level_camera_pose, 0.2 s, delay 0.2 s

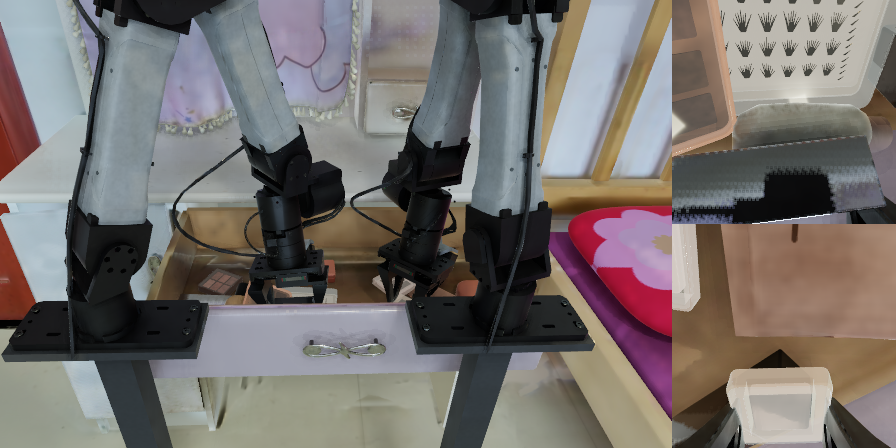R 123 516 562, -12 98 -16, 78 0 -63, 41. L -47 501 517, 14 96 -25, 99 -14 0, 65. Camera 413, 1 55 84, 100 -3 0
R531629390488598484578500437041 L488625379514596475599486500065

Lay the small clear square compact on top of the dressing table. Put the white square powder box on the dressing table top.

R531624391488598484577500437034 L487619382513596475599487500055
